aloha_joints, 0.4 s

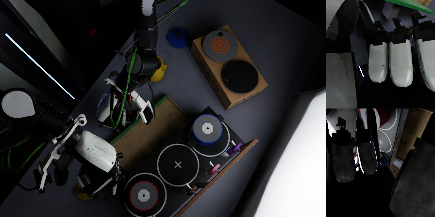R joints -6 -61 30 -64 -70 -40, 399 -182 194, -3 -28 -96, -90 -41 15, 90, tips 39 129 71, 43 10 79, 22 74 7, 36 73 -8, 46 74 -26. L joints 28 -75 62 133 -44 11, 342 30 16, 1 31 -95, -47 -84 -28, 0, tips 46 -81 61, 45 -55 64, 24 -71 8, 36 -69 -6, 50 -67 -21. Camera 542 -80 833, -16 23 -96, 82 58 0
[0.495, -1.310, 1.077, 2.328, -0.775, 0.184, 0.00, 0.046, -0.081, 0.061, 0.045, -0.055, 0.064, 0.024, -0.071, 0.008, 0.036, -0.069, -0.006, 0.050, -0.067, -0.021, -0.111, -1.069, 0.526, -1.126, -1.216, -0.706, 0.95, 0.039, 0.129, 0.071, 0.043, 0.010, 0.079, 0.022, 0.074, 0.007, 0.036, 0.073, -0.008, 0.046, 0.074, -0.026]

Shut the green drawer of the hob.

[0.483, -1.396, 1.228, 2.319, -0.696, 0.337, 0.00, 0.046, -0.081, 0.061, 0.045, -0.055, 0.064, 0.024, -0.071, 0.008, 0.036, -0.069, -0.006, 0.050, -0.067, -0.021, -0.111, -1.069, 0.526, -1.126, -1.216, -0.706, 1.00, 0.040, 0.129, 0.071, 0.043, 0.010, 0.079, 0.022, 0.074, 0.007, 0.036, 0.073, -0.008, 0.046, 0.074, -0.026]
